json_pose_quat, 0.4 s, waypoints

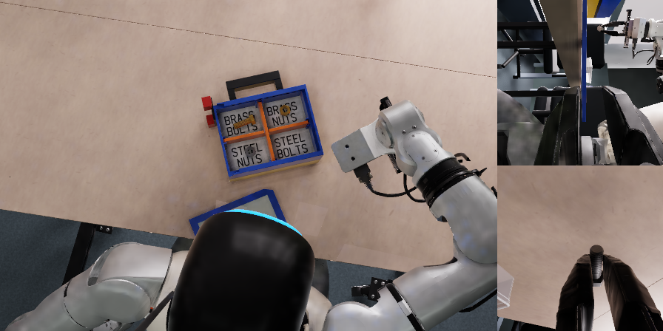R 311 -150 79, 12 -10 -99, 74 67 2, 10. L 15 102 7, 79 -62 0, 0 0 100, 17. Camera 56 7 920, 17 6 -98, 30 -95 0
{"right": {"position": [0.311, -0.150, 0.079], "rotation": [0.077, 0.403, 0.912, -0.021], "gripper": 0.010}, "left": {"position": [0.015, 0.102, 0.007], "rotation": [0.636, 0.635, 0.310, 0.309], "gripper": 0.017}}

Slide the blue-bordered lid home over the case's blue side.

{"right": {"position": [0.269, 0.002, 0.118], "rotation": [0.013, 0.410, 0.912, -0.013], "gripper": 0.000}, "left": {"position": [0.015, 0.103, 0.007], "rotation": [0.635, 0.636, 0.311, 0.309], "gripper": 0.016}}
